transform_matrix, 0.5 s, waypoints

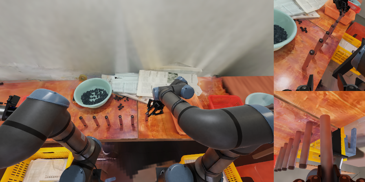R 369 -135 158, -44 70 -56, -81 -58 -9, 22. L 297 468 270, 15 -79 -59, -83 -43 36, 44. Camera -92 -52 964, 64 -1 -77, -2 -100 0
right matrix: 0.387 -0.807 -0.445 0.369 -0.416 -0.584 0.698 -0.135 -0.823 -0.085 -0.562 0.158; gripper: 0.022
left matrix: 0.543 -0.825 0.154 0.297 -0.434 -0.433 -0.790 0.468 0.719 0.363 -0.593 0.270; gripper: 0.044

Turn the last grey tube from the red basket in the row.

right matrix: 0.278 -0.837 -0.471 0.369 -0.429 -0.547 0.719 -0.120 -0.859 0.002 -0.511 0.159; gripper: 0.000
left matrix: 0.543 -0.825 0.155 0.297 -0.432 -0.433 -0.791 0.468 0.720 0.363 -0.592 0.270; gripper: 0.043
